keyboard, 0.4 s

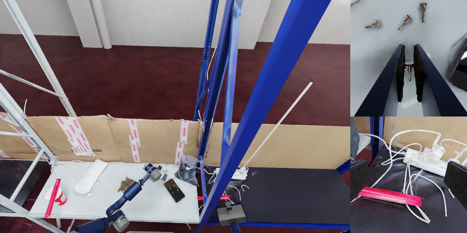R 349 1154 428, 2 37 93, 96 -27 9, 86. L -85 1242 609, 16 94 31, 88 1 -48, 9. Camera 1281, 2 71 70, 100 -2 0

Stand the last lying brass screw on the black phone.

L> a4 f1 s35 q11 x6
